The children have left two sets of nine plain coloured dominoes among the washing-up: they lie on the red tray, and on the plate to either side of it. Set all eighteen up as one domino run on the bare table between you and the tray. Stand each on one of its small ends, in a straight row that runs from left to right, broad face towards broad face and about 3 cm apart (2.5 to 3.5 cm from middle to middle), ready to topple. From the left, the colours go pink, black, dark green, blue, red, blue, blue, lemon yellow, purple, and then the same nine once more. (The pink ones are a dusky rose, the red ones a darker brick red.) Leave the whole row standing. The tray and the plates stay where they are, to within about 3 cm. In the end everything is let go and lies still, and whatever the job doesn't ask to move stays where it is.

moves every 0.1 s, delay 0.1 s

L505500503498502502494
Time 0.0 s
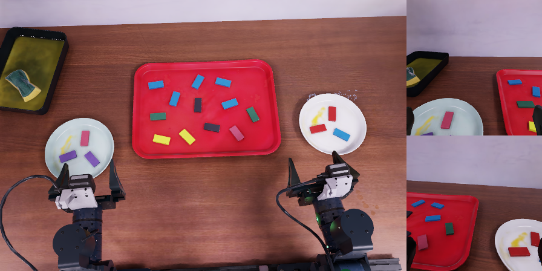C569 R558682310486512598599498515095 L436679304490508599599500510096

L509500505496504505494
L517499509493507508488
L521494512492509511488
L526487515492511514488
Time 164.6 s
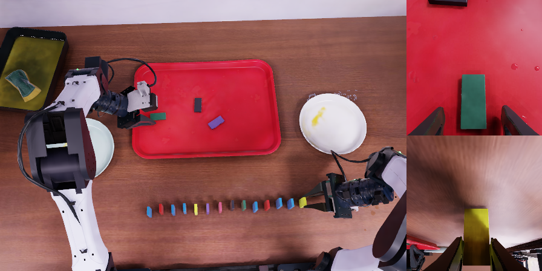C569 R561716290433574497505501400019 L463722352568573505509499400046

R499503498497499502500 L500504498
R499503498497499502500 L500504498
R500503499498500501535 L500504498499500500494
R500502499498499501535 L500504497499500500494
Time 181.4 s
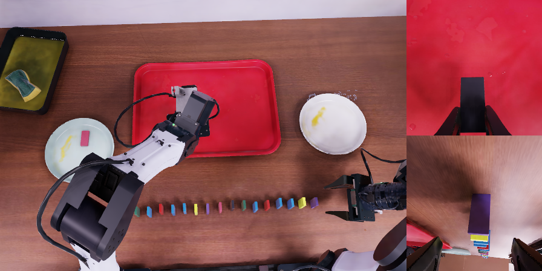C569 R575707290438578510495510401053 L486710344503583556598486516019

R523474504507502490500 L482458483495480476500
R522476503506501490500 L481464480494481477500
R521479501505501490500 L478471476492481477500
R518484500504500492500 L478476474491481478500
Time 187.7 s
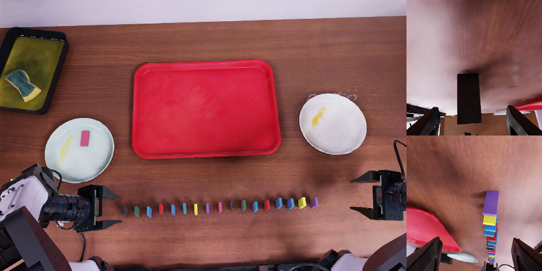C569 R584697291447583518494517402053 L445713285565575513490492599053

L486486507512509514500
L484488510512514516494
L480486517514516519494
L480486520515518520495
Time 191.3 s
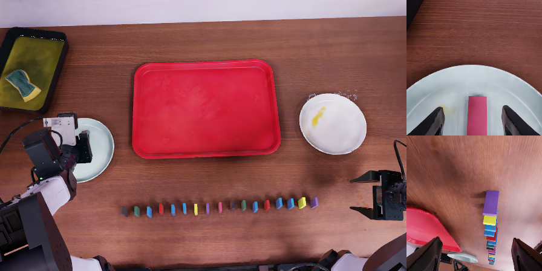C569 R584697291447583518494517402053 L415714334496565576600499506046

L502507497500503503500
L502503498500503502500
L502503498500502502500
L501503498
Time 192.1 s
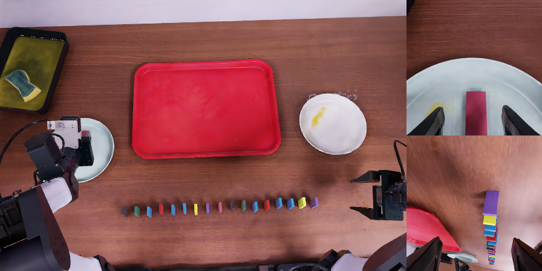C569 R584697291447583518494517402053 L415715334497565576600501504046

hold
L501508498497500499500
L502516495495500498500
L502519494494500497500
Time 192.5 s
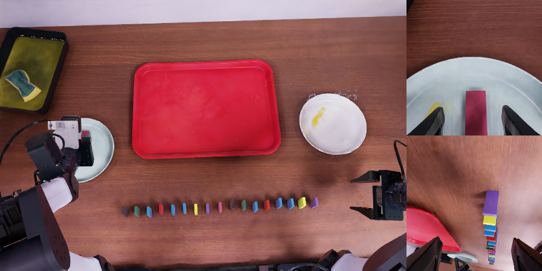C569 R584697291447583518494517402053 L415717333497566575600500504046

L502518495495500497500
L502511497496500498500
L501507498
L501503499
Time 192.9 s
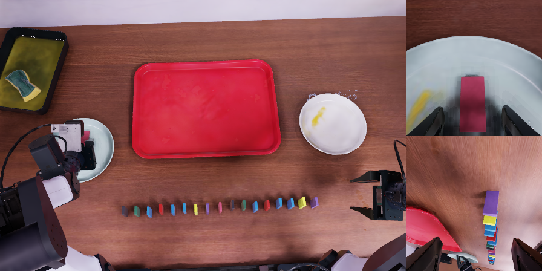C569 R584697291447583518494517402053 L416721332498569572600499503046

L501503499
L501503499499500499494
L501503499499500499494
L501503499499500499488
L501503499499500499488
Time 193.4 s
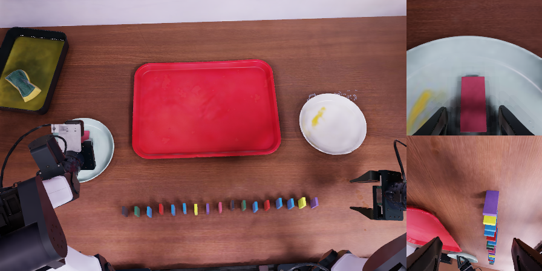C569 R584697291447583518494517402053 L416721332498569572600499503036

L501502499499500499488
L501501500499500499488
L500493502502500501488
L500484505504500502488
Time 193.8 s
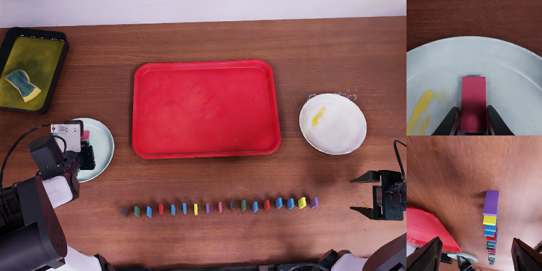C569 R584697291447583518494517402053 L415721332498569572600499504020

L500479504505500502489
L500473503507500503494
L500469503505497500494
L501469501501494496494
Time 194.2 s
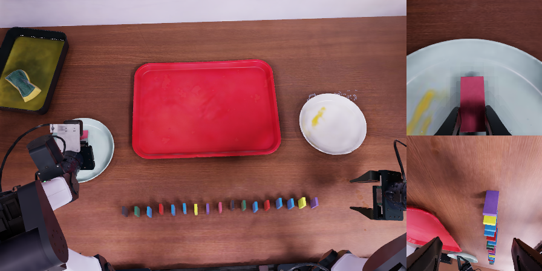C569 R584697291447583518494517402053 L416719330499571571600497504019

L499469501498489491504
L496463507498485490500
L494459511498483490500
L494458511498482489500
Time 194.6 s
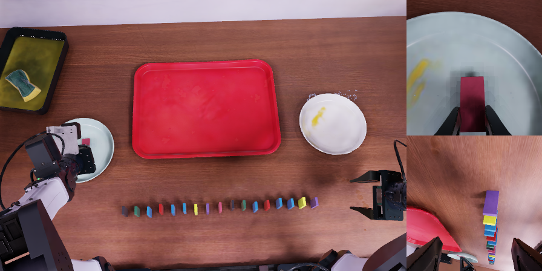C569 R584697291447583518494517402053 L418716325503581559597484518019

L494461509497482489500
L494463508497481489500
L495465506496481489500
L496466504496482489500
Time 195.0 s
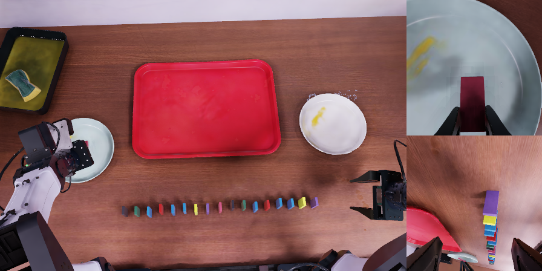C569 R584697291447583518494517402053 L419713321507588547590474535019

L496467503496482490500
L496469503496482490500
L497471502496482489500
L497474500495482488500
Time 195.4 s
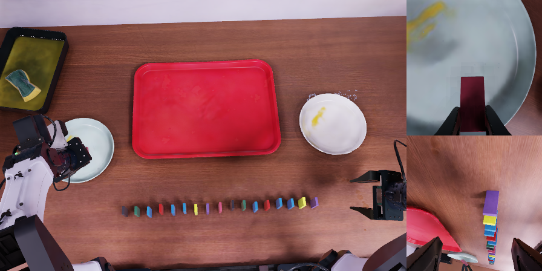C569 R584697291447583518494517402053 L422709317514593535579469553019

L497477498494481488500
L498481497493482487500
L499483496493482487500
L500485495493482487500
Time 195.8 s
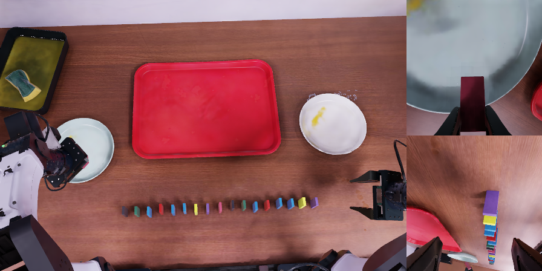C569 R584697291447583518494517402053 L423706310525594522561467572019

L501485494493482487500
L501486493492482487500
L502488491492482487500
L502489491492482487500
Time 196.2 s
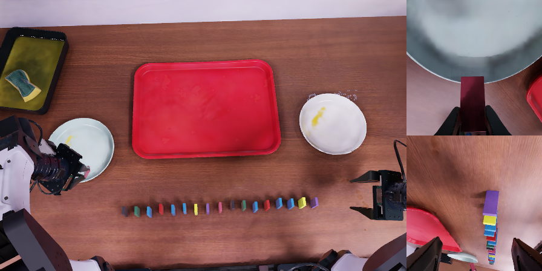C569 R584697291447583518494517402053 L426706304536592514544470585019

L504490489491483487500
L505491488491483487500
L506493486491483488500
L508496483491483488500
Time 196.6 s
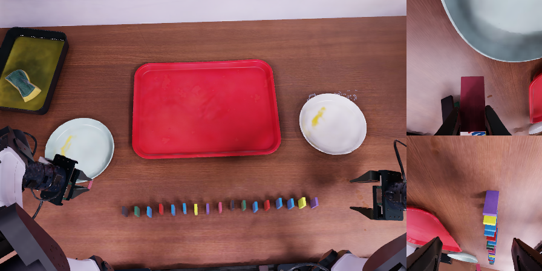C569 R584697291447583518494517402053 L429705297549587508525477594019

L514502477489483486500
L518507472488483486500
L513505481491487490500
L512506486493490493500
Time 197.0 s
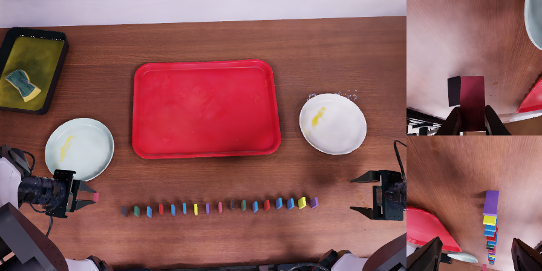C569 R584697291447583518494517402053 L433707288560580506507488599019

L511507490495492494500
L512510489495492494500
L509509492496493496500
L505505496498494498500
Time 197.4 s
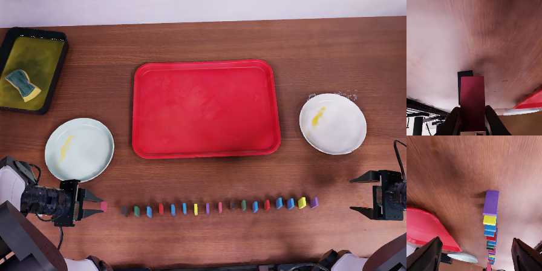C569 R584697291447583518494517402053 L438710284566575505500494600019

L503505499499495499500
L502506500499496500500
L503507499499497499500
L503507499498497499500
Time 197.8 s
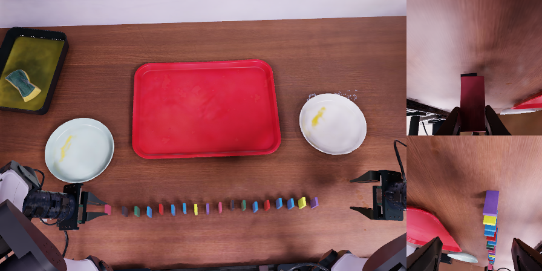C569 R584697291447583518494517402053 L439712283567574506497495600019

L503508500499497499500
L503507500499497500500
L502504500
hold
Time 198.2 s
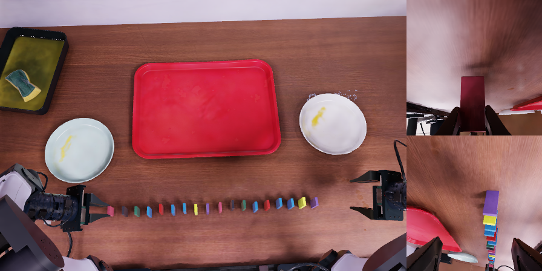C569 R584697291447583518494517402053 L440714283568574506495496600019

hold
hold
L501503500499499500500
L502504499497500498500
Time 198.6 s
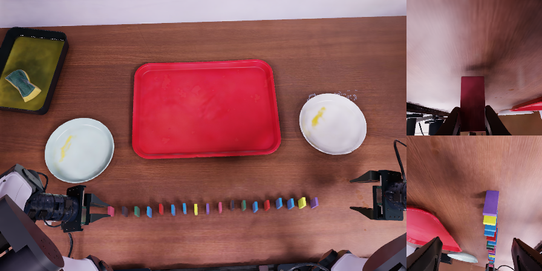C569 R584697291447583518494517402053 L440714283567574507494496600019

L503504498496500498500
L502504498497500498500
L501502500
hold
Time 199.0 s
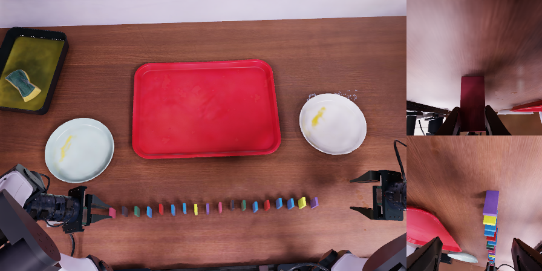C569 R584697291447583518494517402053 L440716282570572504494500600019

L500501500
hold
L500501500499501500535
L500501500499501500535
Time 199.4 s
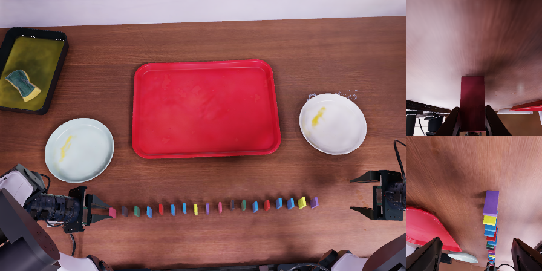C569 R584697291447583518494517402053 L440716282570571504494500600034

L500501500499501500519
hold
L497496501502499503500
L495493501505497504500
L491488501508495508500
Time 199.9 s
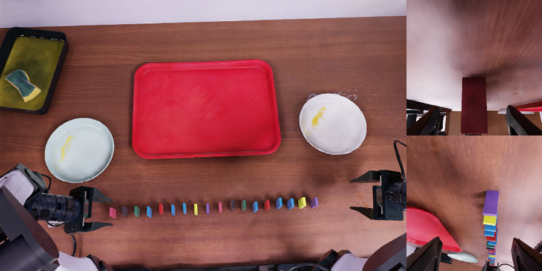C569 R584697291447583518494517402053 L441715282570572504494500600053

L489484500511494510500
L481474500511493512500
L475466498510492512500
L471462498509493513500
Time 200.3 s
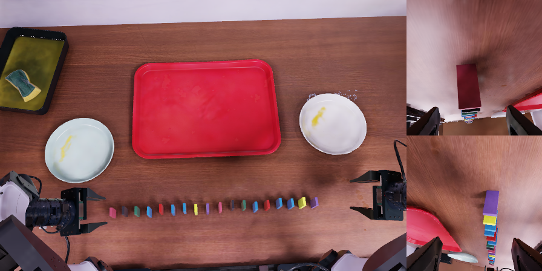C569 R584697291447583518494517402053 L437708281562577516486490599053

L466461503511495515500
L468468503510497514500
L472475501507499511500
L481484500505500508500
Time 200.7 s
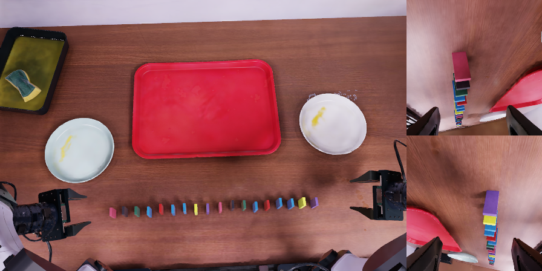C569 R584697291447583518494517402053 L429699281553581526480481596053

L487490501504501506500
L491493501503501505500
L492493501503501505500
L492493501503501505500
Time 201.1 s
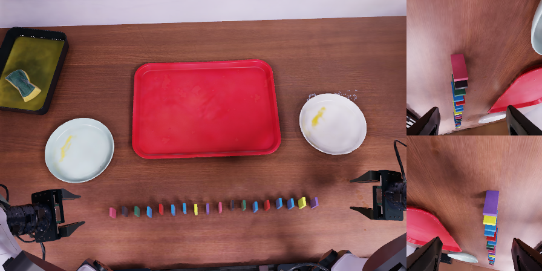C569 R584697291447583518494517402053 L428698281551581527481480596053

L492493501503501505500
L493494501502501504500
L496496501
L498498500
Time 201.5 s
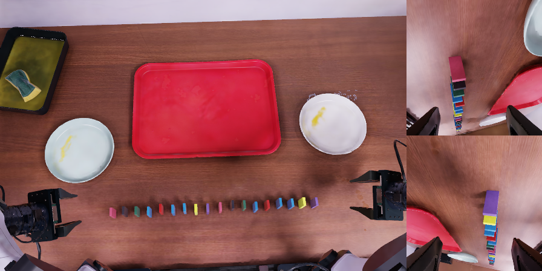C569 R584697291447583518494517402053 L426696282549583528483477596053

hold
hold
hold
hold
